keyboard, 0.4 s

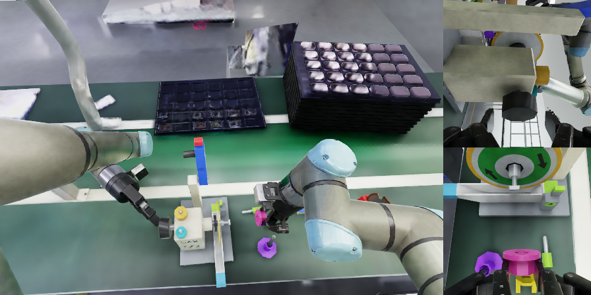R 121 650 204, -26 97 -3, -8 1 100, 31. L -186 646 199, 76 -3 -64, -1 -100 4, 66. Camera 770, 0 83 56, 100 0 0

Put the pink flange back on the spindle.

R> a48 r7 s12 l5 x30
